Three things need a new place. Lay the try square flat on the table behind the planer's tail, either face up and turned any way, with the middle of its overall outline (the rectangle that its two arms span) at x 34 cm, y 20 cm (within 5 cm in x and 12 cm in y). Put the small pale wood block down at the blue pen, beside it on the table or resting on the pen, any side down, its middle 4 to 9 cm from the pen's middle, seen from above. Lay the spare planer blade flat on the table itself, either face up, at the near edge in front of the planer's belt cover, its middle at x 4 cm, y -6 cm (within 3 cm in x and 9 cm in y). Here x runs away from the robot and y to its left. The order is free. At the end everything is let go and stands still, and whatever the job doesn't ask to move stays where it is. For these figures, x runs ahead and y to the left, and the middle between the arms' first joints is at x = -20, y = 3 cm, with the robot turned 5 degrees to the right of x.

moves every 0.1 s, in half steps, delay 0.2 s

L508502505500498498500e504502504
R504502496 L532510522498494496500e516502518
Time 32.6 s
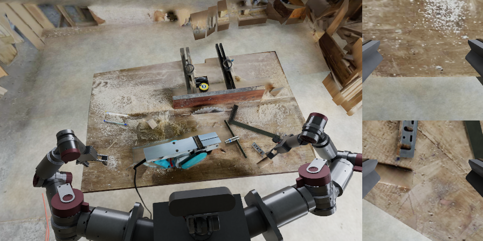C560 R615775362498596526570483570083e664729331 L381773337499600499600501509082e346725308

R504502496 L562522545497486494500e536504538
R502502496 L587530568497480494500e555504554
L606534582499476494500e572502564
L622538598502472498500e589496570
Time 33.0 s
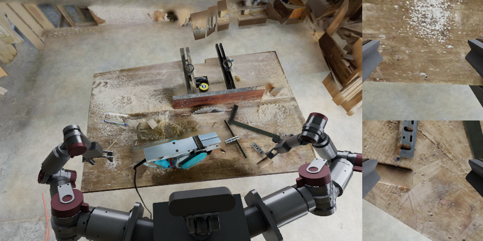C560 R615775362498596526570483570083e664729331 L390777343503600497598498519082e351726313

L627540608506470503500e603488573
L624536616513470507500e611478568
L617530625521470514500e622470561
L607516630528474517500e625462552
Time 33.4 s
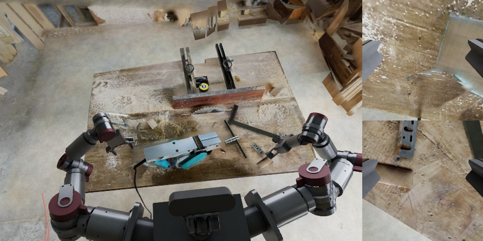C560 R615775362498596526569483570083e664729331 L414786364503600499590497543082e370725326

L595498631534478518500e623458539
L581480627538482516500e614456526
L568464618541486514500e601458515
L554454600537490512500e582464507
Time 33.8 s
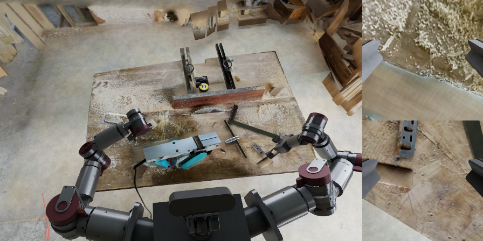C560 R615775362498596526569483570083e664729331 L434789390489598519578497562082e394718336

L540456577529494509500e562472503
L525470545517498506500e536482500
L512486517508502503500e512492499
L504496504
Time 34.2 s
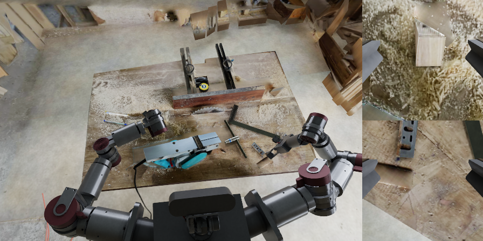C560 R615775362498596526569483570083e664729331 L443782409479590539573488567082e410712338

hold
hold
L500498504
L500498504
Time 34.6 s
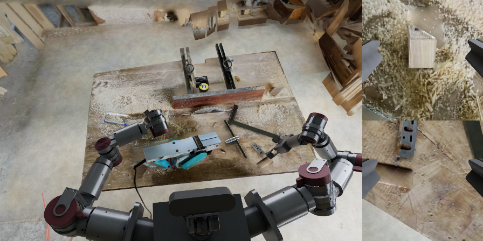C560 R615775362498596526570483570083e664729331 L444781410479589541573486567082e411711338

hold
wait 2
L498510504500500500485
L497522508500498500485
L497528508500496500490
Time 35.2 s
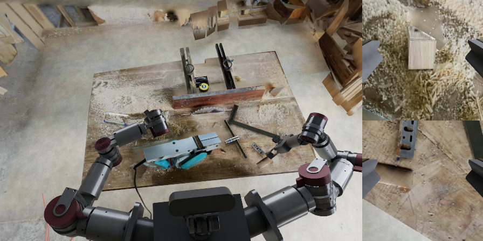C560 R615775362498596526570483570083e664729331 L444781410479588542573486566080e411711338

L499528506
L500522504498498500500
L500524502
L502526500
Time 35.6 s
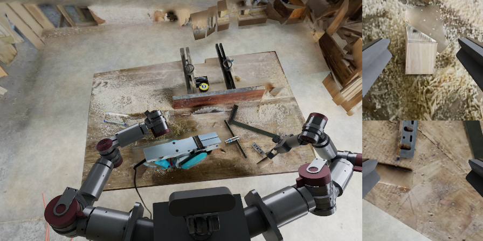C560 R615775362498596526570483570083e664729331 L444786412478588541572486568068e413713337

L502530500
L500528500
L500524498
L500520498
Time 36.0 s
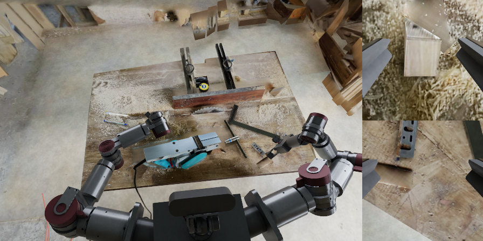C560 R615775362498596526570483570083e664729331 L444791413478589541572486568068e414715336

L500518500
L500510500500500500460
L500504498500500500460
L502502498500500500460
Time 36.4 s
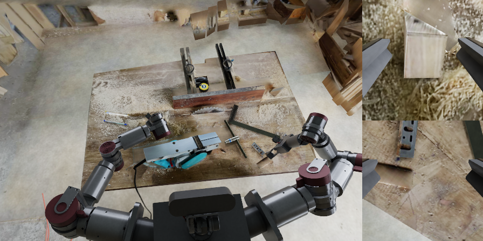C560 R615775362498596526570483570083e664729331 L444795412478589541572487568062e414716335

L500500500500500500460
L500500500500500500460
L500502500500500500460
L500488500
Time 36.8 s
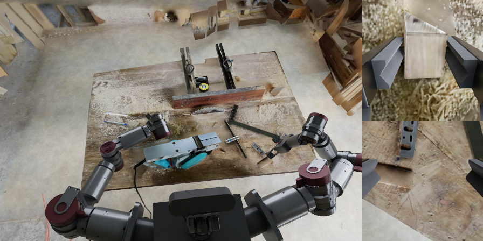C560 R615775362498596526570483570083e664729331 L443795413478589541572487568043e414717335

L500476500
L500470502
L500480502
L500480502
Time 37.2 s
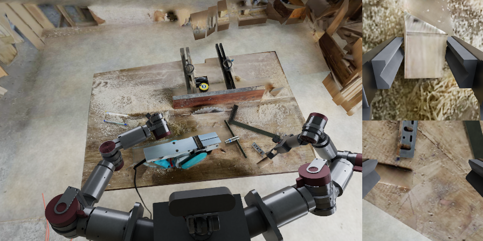C560 R615775362498596526570483570083e664729331 L444793412478588541572487568043e414716336

L500474500
L500470502
L500480502
L502492502
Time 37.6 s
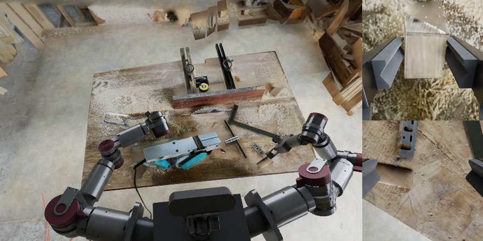C560 R615775362498596526570483570083e664729331 L444788412478588541572487568043e414714336

L500498500
hold
hold
hold
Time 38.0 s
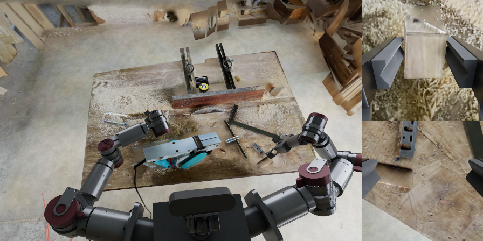C560 R615775362498596526570483570083e664729331 L444786412478588541572487568043e413712337

hold
L481502510e488502503
L428504536e455502507
L359506561498498498490e415502509
L309504572e391502504
L286498568e386500496
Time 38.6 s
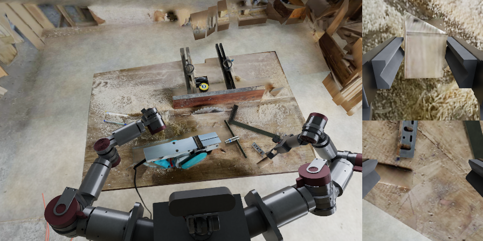C560 R615775362498596526570483570083e664729331 L434786417479589541573487567043e407713337

L306492550502496500490e401498489
L368492526e433498489
L445496508e472498495
L488498501
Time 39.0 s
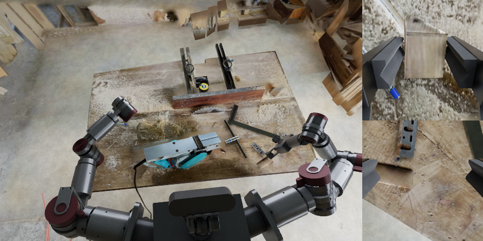C560 R615775362498596526570483570083e664729331 L395785430478589541572487568043e387713337

hold
hold
hold
hold
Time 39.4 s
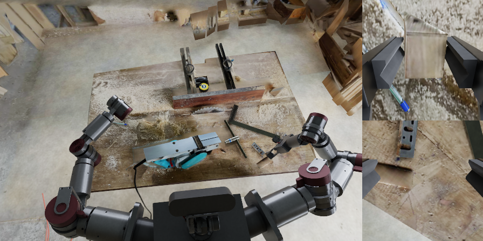C560 R615775362498596526570483570083e664729331 L392785430478589541572486568042e384713337

L500512500
L500526500
L502530500
L502524498
L500524498
L500528500
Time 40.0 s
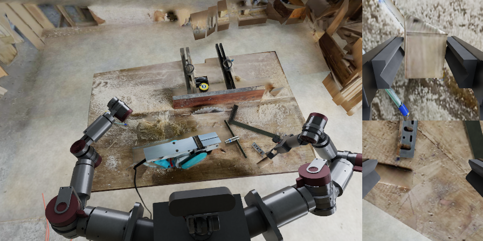C560 R615775362498596526570483570083e664729331 L392789430479589541572486568042e385714336

L500518500
L500512498
L500512500
L500508500500500502521
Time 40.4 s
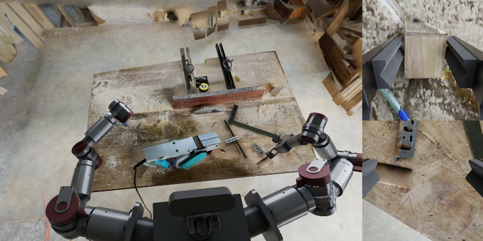C560 R615775362498596526570483570083e664729331 L392794430479589541572486568042e385716336

L500502500500500502521
L500500500500500500518
hold
hold
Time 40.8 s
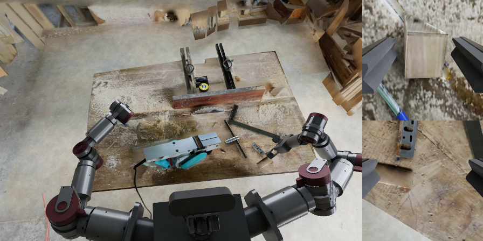C560 R615775362498596526570483570083e664729331 L392795430478589541572487568060e386717336

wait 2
L500488500
L500476500
L500470500
L500470500
